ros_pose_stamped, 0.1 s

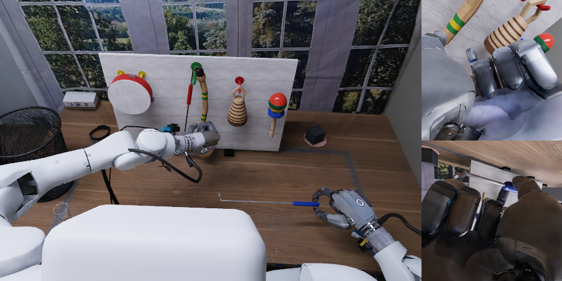R 403 -346 131, 47 53 -71, -87 11 -49, 10, tips -39 -160 223, -39 -178 223, -17 -149 123, 4 -150 118, 19 -160 112. L 653 -13 221, 100 -7 0, -7 -99 -15, 36, tips -71 137 225, -70 183 225, -34 144 125, -13 145 122, 3 153 114. Camera -144 -37 954, 71 0 -71, 0 -100 0
right_pose: {position: {x: 0.4033, y: -0.3461, z: 0.1314}, orientation: {x: -0.665, y: 0.641, z: 0.018, w: 0.383}}
right_gripper: {position: 0.0098}
right_thumb: {thumb_x: -0.0389, thumb_y: -0.1596, thumb_z: 0.2226}
right_index: {index_x: -0.0386, index_y: -0.1775, index_z: 0.2234}
right_middle: {middle_x: -0.0167, middle_y: -0.1487, middle_z: 0.1228}
right_ring: {ring_x: 0.0038, ring_y: -0.1498, ring_z: 0.1178}
right_little: {little_x: 0.0189, little_y: -0.1599, little_z: 0.1117}
left_pose: {position: {x: 0.6525, y: -0.0126, z: 0.2215}, orientation: {x: -0.702, y: 0.079, z: -0.707, w: 0.028}}
left_gripper: {position: 0.0359}
left_thumb: {thumb_x: -0.0706, thumb_y: 0.1368, thumb_z: 0.2245}
left_index: {index_x: -0.0700, index_y: 0.1829, index_z: 0.2247}
left_middle: {middle_x: -0.0345, middle_y: 0.1442, middle_z: 0.1245}
left_ring: {ring_x: -0.0126, ring_y: 0.1446, ring_z: 0.1218}
left_little: {little_x: 0.0034, little_y: 0.1525, little_z: 0.1136}

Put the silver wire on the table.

right_pose: {position: {x: 0.4140, y: -0.3971, z: 0.1140}, orientation: {x: -0.560, y: 0.733, z: 0.033, w: 0.384}}
right_gripper: {position: 0.0000}
right_thumb: {thumb_x: -0.0392, thumb_y: -0.1590, thumb_z: 0.2228}
right_index: {index_x: -0.0386, index_y: -0.1773, index_z: 0.2233}
left_pose: {position: {x: 0.6524, y: -0.0126, z: 0.2212}, orientation: {x: -0.702, y: 0.079, z: -0.707, w: 0.028}}
left_gripper: {position: 0.0386}
left_thumb: {thumb_x: -0.0704, thumb_y: 0.1371, thumb_z: 0.2245}
left_index: {index_x: -0.0698, index_y: 0.1826, index_z: 0.2246}
left_little: {little_x: 0.0033, little_y: 0.1526, little_z: 0.1135}
